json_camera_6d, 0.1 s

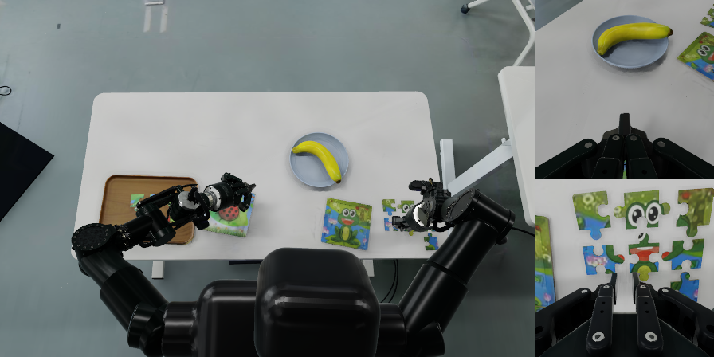R 431 153 1274, 0 32 95, 100 8 -3, 21. L -49 26 1226, 62 -17 77, 55 79 -27, 0. Camera 1296, 0 -32 -95
{"right": {"position": [0.431, 0.153, 1.274], "rotation": [0.081, -0.944, 0.320, 0.997, 0.076, -0.026], "gripper": 0.021}, "left": {"position": [-0.049, 0.026, 1.226], "rotation": [0.561, -0.587, -0.584, 0.551, 0.791, -0.266], "gripper": 0.000}}

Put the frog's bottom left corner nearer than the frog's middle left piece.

{"right": {"position": [0.410, 0.151, 1.274], "rotation": [0.089, -0.943, 0.319, 0.996, 0.083, -0.031], "gripper": 0.021}, "left": {"position": [-0.049, 0.026, 1.226], "rotation": [0.561, -0.587, -0.584, 0.551, 0.791, -0.266], "gripper": 0.000}}
